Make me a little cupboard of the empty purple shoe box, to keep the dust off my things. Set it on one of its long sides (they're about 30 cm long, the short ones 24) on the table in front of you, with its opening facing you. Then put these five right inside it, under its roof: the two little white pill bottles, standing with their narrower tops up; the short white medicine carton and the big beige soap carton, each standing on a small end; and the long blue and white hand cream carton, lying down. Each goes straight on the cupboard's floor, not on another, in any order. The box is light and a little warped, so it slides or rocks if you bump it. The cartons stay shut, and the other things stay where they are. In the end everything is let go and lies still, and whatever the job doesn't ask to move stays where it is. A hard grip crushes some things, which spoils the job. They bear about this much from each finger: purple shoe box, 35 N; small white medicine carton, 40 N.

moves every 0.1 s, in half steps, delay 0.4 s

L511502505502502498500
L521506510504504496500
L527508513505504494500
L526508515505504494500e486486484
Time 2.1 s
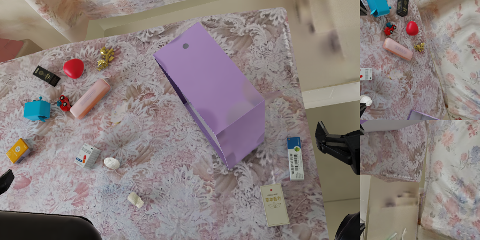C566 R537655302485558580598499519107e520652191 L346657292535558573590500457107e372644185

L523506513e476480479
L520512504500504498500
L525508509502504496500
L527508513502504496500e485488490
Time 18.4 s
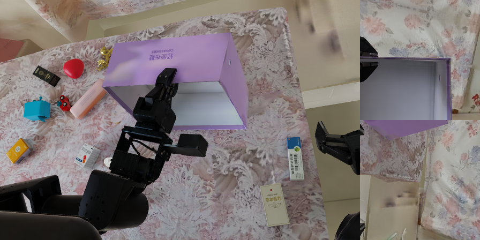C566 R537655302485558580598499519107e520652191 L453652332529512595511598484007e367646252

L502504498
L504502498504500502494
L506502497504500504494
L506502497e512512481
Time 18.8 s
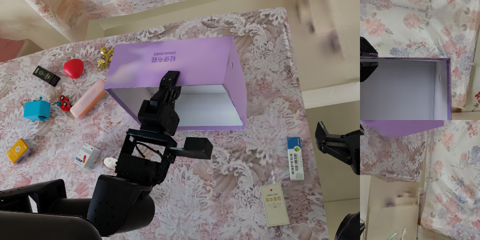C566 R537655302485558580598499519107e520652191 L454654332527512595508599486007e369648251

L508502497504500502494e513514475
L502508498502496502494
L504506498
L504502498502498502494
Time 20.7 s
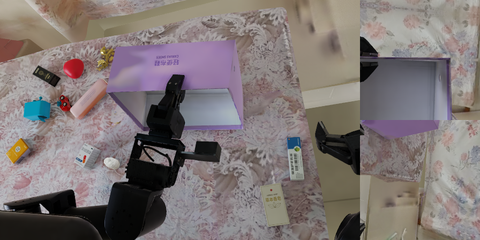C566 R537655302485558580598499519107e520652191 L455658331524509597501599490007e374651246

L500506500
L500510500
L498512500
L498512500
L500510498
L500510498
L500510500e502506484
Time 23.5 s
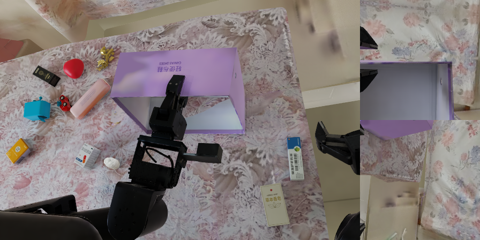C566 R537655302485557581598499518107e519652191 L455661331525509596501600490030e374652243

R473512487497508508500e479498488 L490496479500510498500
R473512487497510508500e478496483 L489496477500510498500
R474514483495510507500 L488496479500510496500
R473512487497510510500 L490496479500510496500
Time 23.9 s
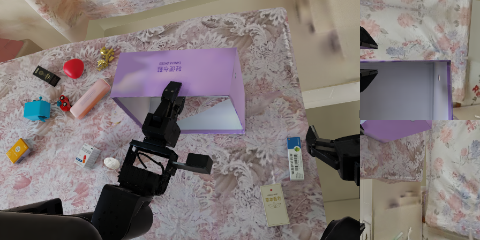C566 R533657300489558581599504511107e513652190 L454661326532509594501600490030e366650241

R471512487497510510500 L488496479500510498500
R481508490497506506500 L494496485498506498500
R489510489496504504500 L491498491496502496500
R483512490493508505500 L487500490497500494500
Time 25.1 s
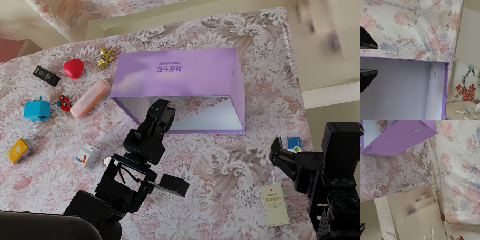C566 R518664293493564577598519493107e506651184 L447662317543510590509598485030e352645234

R485516494487506505494 L481502490493496489500
R484514496489506505500 L481502492493496489500
R486512498491504505500 L483502494495496491500
R484514498489502507500 L481502490493496489500
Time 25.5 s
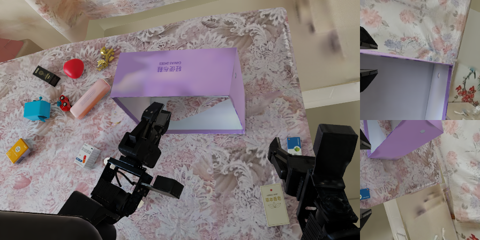C566 R514667291494568573597522488078e506651184 L444663315541511590515597481030e350644231

R480516500485500506500e523508529 L477504487491494487500
R482518502483500506500e527508531 L473504489492492485500e488494464
R478520501483498506500 L473504487490494485500
R484514502489498505500 L479504492493496491500
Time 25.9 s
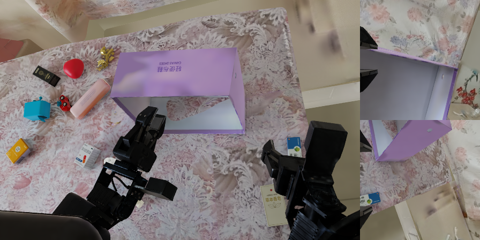C566 R510669290493574567595525483075e507652188 L440664314540513591522595477030e347643228

R486512502489498505500e558492503 L481500492495496491540
R484514502485498504500e580488505 L479504490491494487540
R482524496480494502500 L473504489490492485529
R480520498481492504500 L473504489492494485511
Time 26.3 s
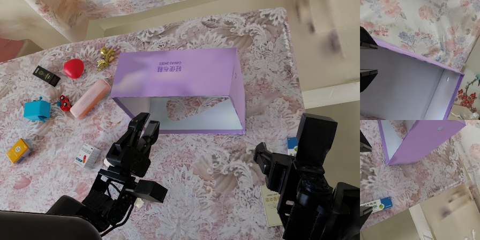C566 R506673289490581558594527480075e512653194 L435666311537516591532590471030e345641222

R488512503490496503500e558486517 L481500492495496489500
R492512503488496501500e567480516 L479502492493494491500
R489518493484492498500 L477502489491494487500
R486518496482492500500 L473504489491494487500
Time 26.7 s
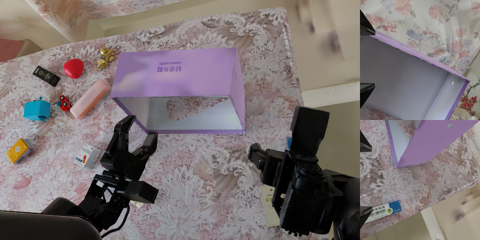C566 R503676289486586549594528478075e524652196 L431667309535519592541585467068e342639218

R486516498482494502500e556478535 L471506489491494487500
R494512503490496501500e560474525 L481502492495496489500
R498514498490492497500 L481502492495494491500
R493516493484492498500 L477504489491494487500
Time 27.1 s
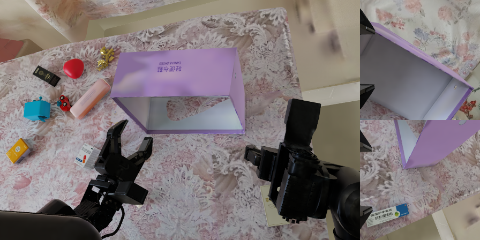C566 R500679289483590539594527478075e534649200 L426668307534521592549579464070e340636214

R493518495484492498500e546474539 L473504489492494485500
R492518497484492498500e552468542 L471504491491494487500
R500512496489494495500 L481502492493496491500e495488475
R500512498491494495500 L481500492495494491500e497488475
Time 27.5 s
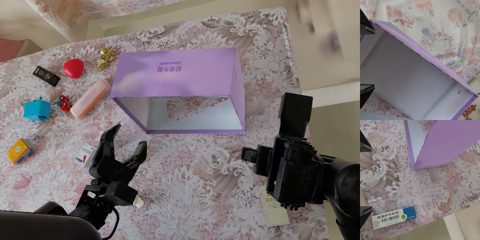C566 R498682288481594529595525480075e542646205 L422670305532524592557573461070e337633211

R497516494486492496500e532474538 L477504487491494487500
R497518492484490496500e539466545 L473506489491494487500
R503518492485488494500 L471504491491492487500
R502512498491492495500 L479504492493494491500
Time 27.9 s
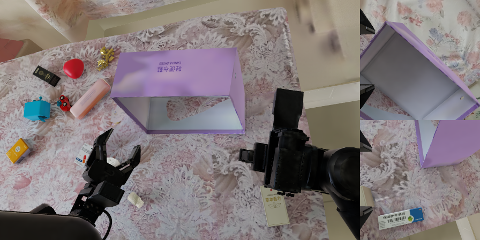C566 R497685287481596519596522481075e549641212 L418671303531527591564565459070e335629207

R502512496493492495500e520476533 L479504492495496491500
R501514490489490495500e524470537 L477504489493494487500
R509516491487488492500 L469510488489494489500
R505516493487490492500 L471510489489494489500
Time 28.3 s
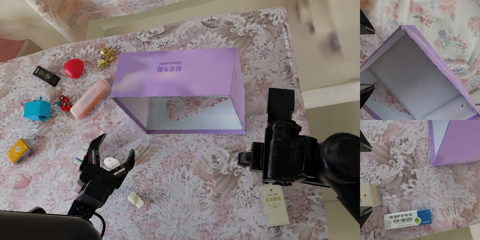C566 R496688285482598507597518485075e554637220 L413673301530530591571556458070e333625203

R502512496491492495500 L479504492495496493500e498486480
R499512494492492497500e514474534 L479506490493496491500e499486478
R503514490489490495500e518468540 L475508489491494487500
R511516489487488488500 L471510489491492487500
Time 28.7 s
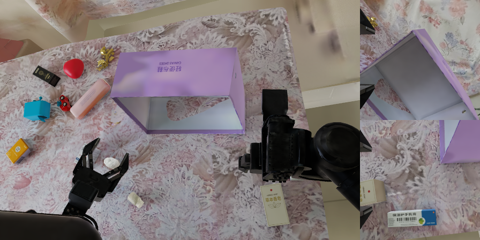C566 R497691283486599497599514491075e556634226 L409674299529533590577547457070e331621201

R507516493489488491500 L471510487489492489500
R501512494492490497500e503482530 L479506492493496493500
R503512494493492495500e506478535 L479504492493496491500
R509512493491490491500 L475508489491494487500
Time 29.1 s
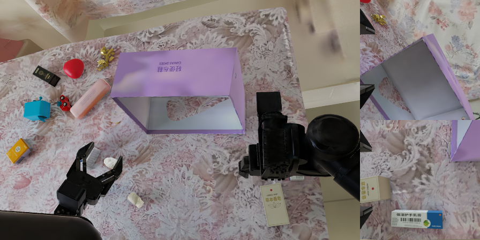C566 R497694280490599488599510496075e557631232 L404675297529535589582538458070e330618197

R505514491489488493500 L473510487491494489500
R501514492489490495500 L473510487491494489500
R503512494491492495500e498480536 L479506492493496491500
R504508496494494495500e502476532 L479506492493496493500
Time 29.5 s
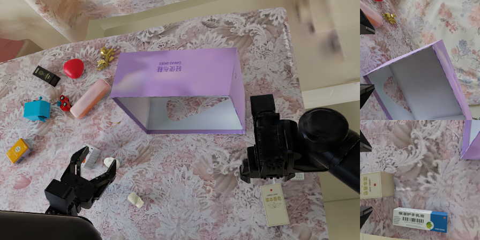C566 R498697278495598481600506502075e557628238 L400676295529539588587528459070e329614195

R508504501496496496500 L481504492495496491500
R504504500496496498500 L483506492495496491500
R500504498 L483506494495496493500
R500504498498496498500e503476525 L485504494494496495500
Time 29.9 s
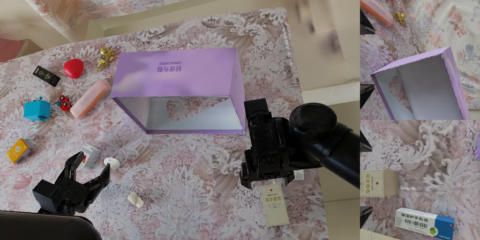C566 R498700276500596473600503509075e555627243 L396678292529542586590519460070e328611192

R500504498e507470529 L487504494494496495500e506496485
R508500503498496496500 L489502495497496494500e508498483
R504500502 L488500497497496494500
R502502498 L488502497
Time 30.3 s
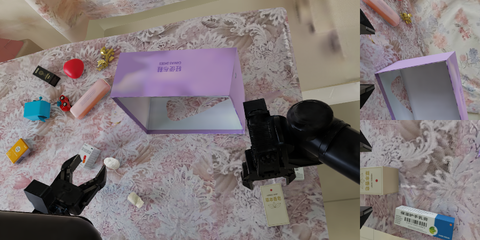C566 R498701276501596471599502511075e555625246 L393679291530543585592513462070e328609191

R500502498498498500500e503476523 L492500499
Re505468527 L492502497498498498500
R507498507 L492502497496498496500
R506496505 L490502497496498496500
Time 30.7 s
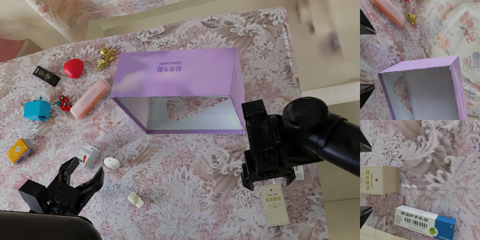C566 R499701276503595470599500512075e556622250 L391680290530545584593508463070e329608188

L490500497
Re504474519 L490502497498496498500
Re503470523 L492502497498496496500
R505498507 L492502497498498496500
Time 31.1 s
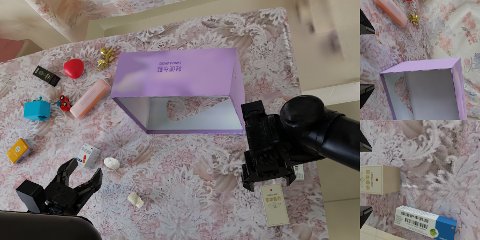C566 R499702275504595469599500513075e556619253 L390680289530546584593505464070e329607188

L490502497496498496500
L490502497
L490500499498498498500
Re500482514 L494500499
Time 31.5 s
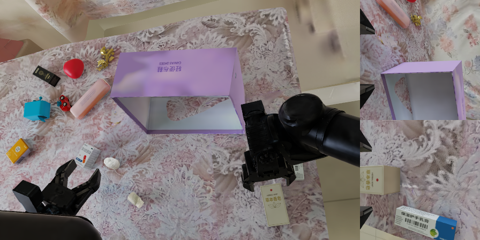C566 R499702275504595469599500513075e556616254 L388681289530546583594502465070e329606187

Re501482512
hold
hold
hold
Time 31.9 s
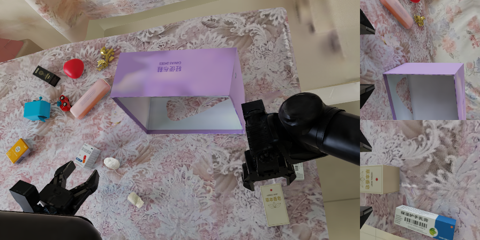C566 R499702275504595469599501513075e556615255 L387681288530547583594500466070e329606187

hold
hold
hold
hold
hold
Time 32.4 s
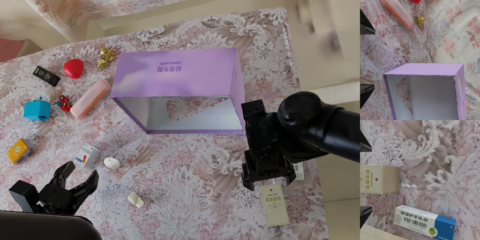C566 R499702275504595469599500513075e556614256 L387681288530547583594500466070e329605186

R501522492
R504540484
R504532482
R504528484
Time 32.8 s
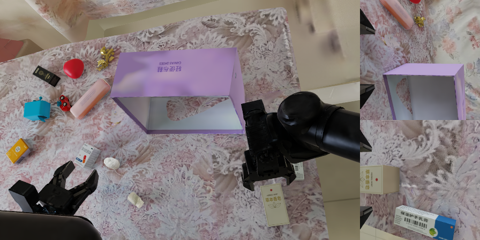C566 R499702275504595469599500513075e556614256 L387681288530547583594500466070e329605186

R501530488
R504530486498502500500
R501524488
R503520490
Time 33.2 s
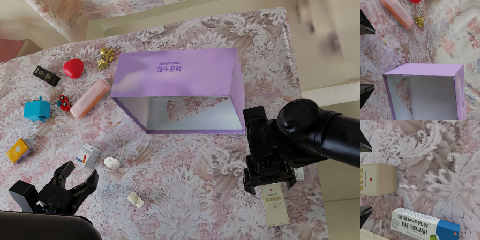C566 R499707274504595469599501513075e556615255 L387681288530547583594500466070e329605186

R501516490
R503514492
R503514494
R503512494
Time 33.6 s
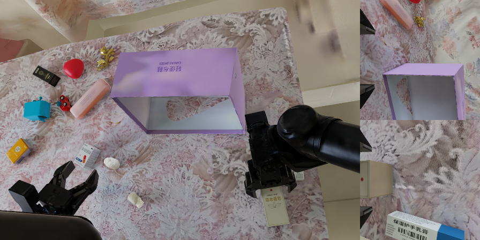C566 R500712272503595469599501513075e555617255 L387681288530547583594500466070e329605186

R501512494
R501512494
R501508494
R502504496
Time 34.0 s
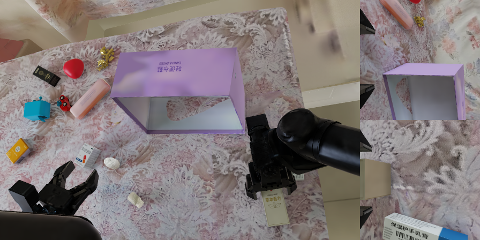C566 R500715271503595469599501512075e554618255 L387681288530547583594500466070e329605186

hold
hold
hold
hold
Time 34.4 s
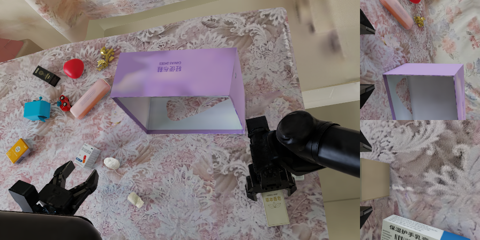C566 R500716270503595469599501513075e554619254 L387681288530547583594500466070e329605186

R500502498500500498460
R500500498500500500460
R500500498500500500460
R500500500500500500460
R500500500500500500460
R500500500500500500460
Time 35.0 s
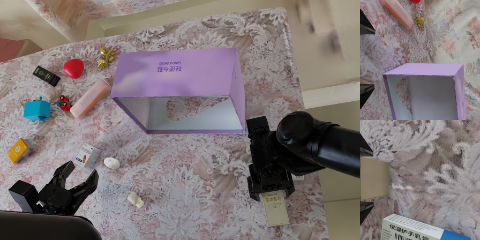C566 R500716270504595469599500512056e554619254 L387681288530547583594500466070e329605186

hold
hold
hold
hold
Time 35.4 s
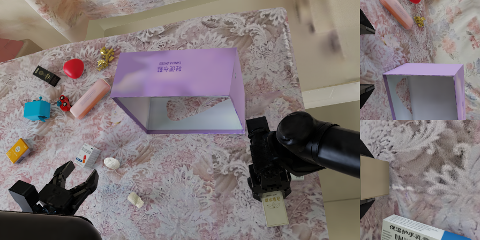C566 R500716270503595469599500512048e554619254 L387681288530547583594500466070e329605186

R500474502
R498448504504502500490
R490446519516504502490
R483454526524506503490
R474470531530508503490
R470482533534510504490
R467486528536510504490
R469486529536510504490
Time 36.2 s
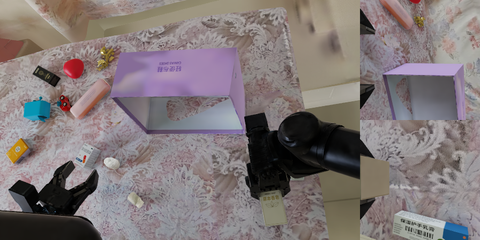C566 R498708272503597475599500511048e558616252 L387681288530547583594500466070e329605186

R469486529534508504490
R469486529534508504490
R469486529536508502490
R469486527536506500490
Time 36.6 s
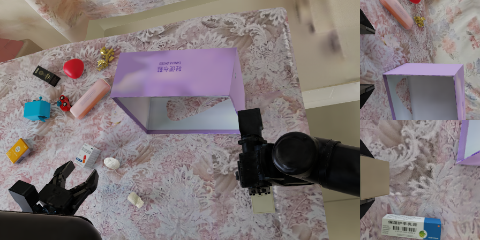C566 R493705279501600501600499504048e561616247 L387681288530547583594500466070e329605186

R467488522534504498490
R467488522532504498490
R467488524532504498490
R467490526534502498490
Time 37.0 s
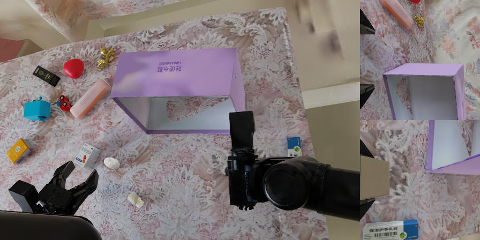C566 R488702287501596528600500497048e561619244 L387681288530547583594500466070e329605186

R467494524534502498490
R471498523534502498490
R469500523534502498490e464548478
R469502523534504498490e461550473
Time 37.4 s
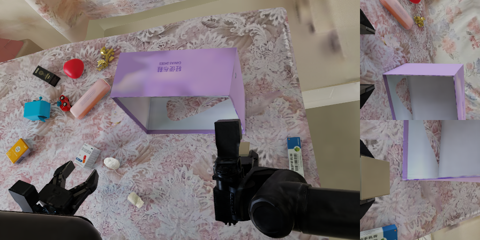C566 R482698294505585553600498494048e558625242 L387681288530547583594500466070e329605186

R469506523534504500490
R471508521530502499490
R481508510518502500490
R485506510516502500490e474528477
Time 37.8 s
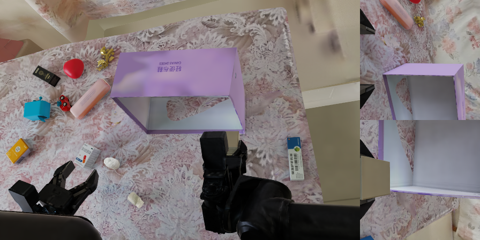C566 R476696301508566574600498492048e551633241 L387681288530547583594500466070e329605186

R484502514518500498490e473528473
R487508511514502500490
R489506509514502502490
R491500509510502501490
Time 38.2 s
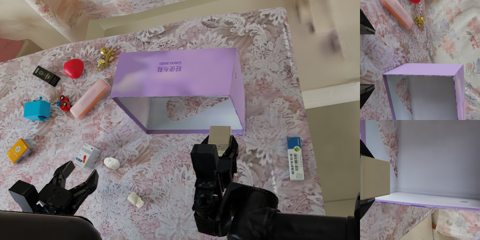C566 R472697305509550586600499490048e544640238 L387681288530547583594500466070e329605186

R493500507506500499490
R493498509510500499490e484516478
R493500509510500501490e481518472
R493506505508504501490
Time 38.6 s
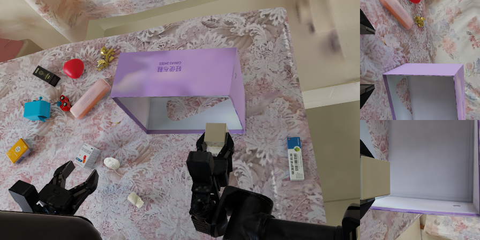C566 R469697307510540591599499489048e539644234 L387681288530547583594500466070e329605186

R495502507508502501490
R495500506
hold
R500496502
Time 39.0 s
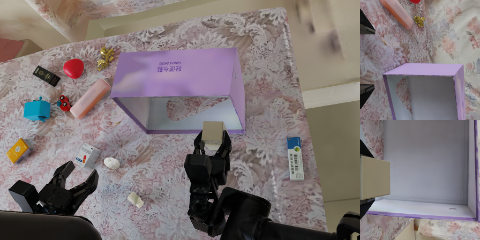C566 R468697309510534594599500490048e536646231 L387681288530547583594500466070e329605186

R500496502
R500496504
R500498502
R500498502
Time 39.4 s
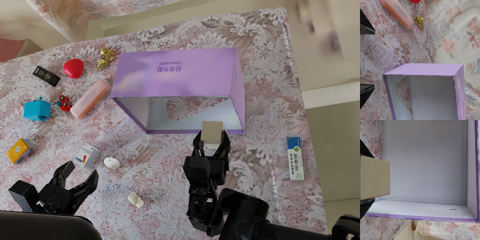C566 R467698309510532594599500489048e535647231 L387681288530547583594500466070e329605186

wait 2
R502500520
R505502541
R508502555
R508502557e485504508
R508502557e483506506
R510504553
R507504531
R505500531
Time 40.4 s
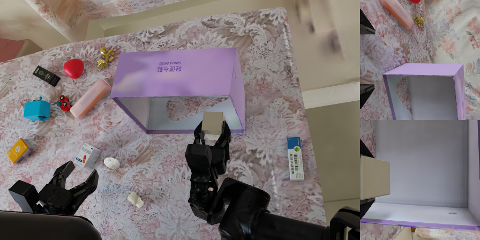C566 R468698317510532594599501490048e533647233 L387681288530547583594500466070e329605186

R505504531
R506500533
R503500525
R502502520
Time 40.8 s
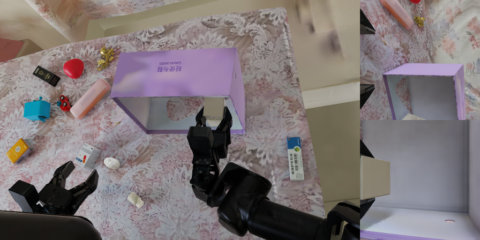C566 R469699326510532594599501489048e531648235 L387681288530547583594500466070e329605186

R502504516
R502504514
R503504512
R503502510
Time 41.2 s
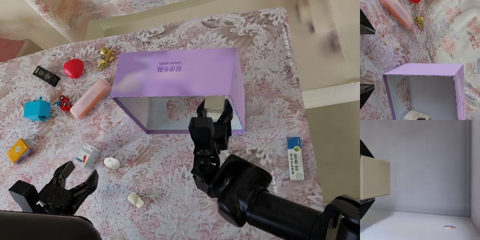C566 R470699331510532594599501489048e529648237 L387681288530547583594500466070e329605186

R501504506
R502506504
R500508504
R500506502
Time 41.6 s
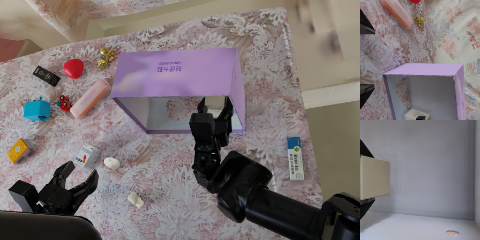C566 R470701333510532594599500489048e528648238 L387681288530547583594500466070e329605186

Re495506491
hold
R502504498498502500514
R500502498498500500512
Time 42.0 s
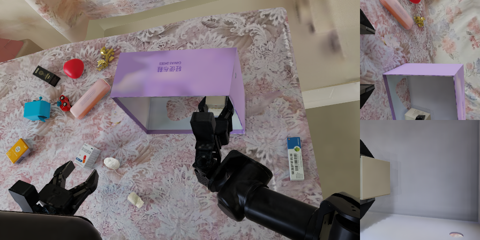C566 R470702334510532594599500489048e527648239 L387681288530547583594500466070e329605186

R500502498500500500509
hold
hold
hold
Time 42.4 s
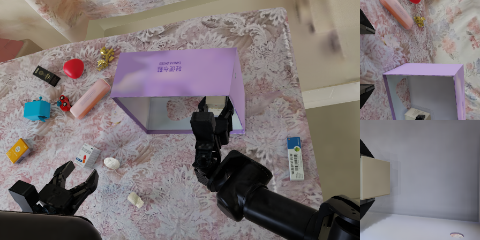C566 R470702334510532594599501489053e526648238 L387681288530547583594500466070e329605186

hold
hold
hold
hold
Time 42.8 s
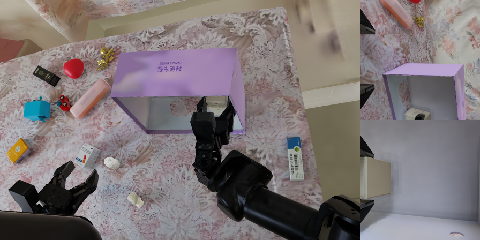C566 R470702334511531594599500489058e527648237 L387681288530547583594500466070e329605186

hold
R497496477
R495492455
R491492435
R492492427
R494496449
R500498450e516504466
R503490438e521502456
R505494436
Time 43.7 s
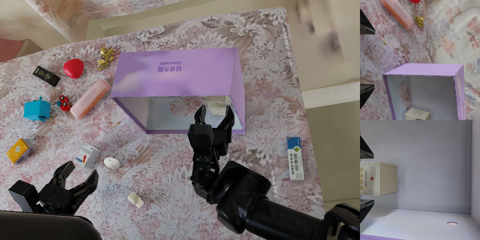C566 R469699325511531595599501488058e529649234 L387681288530547583594500466070e329605186

R526504447494500499500
R548510451494498499500
R544510465e536488464
R549510475494500499500e534486464
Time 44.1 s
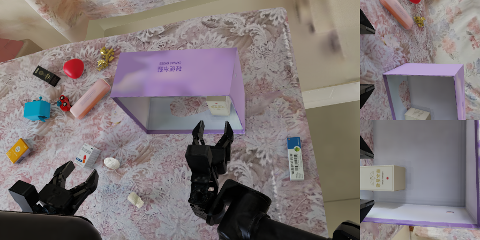C566 R468697314510531595599501489058e533649227 L387681288530547583594500466070e329605186

R563512479492500501500
R577514479494500499500
R550506488
R548502485496500498500
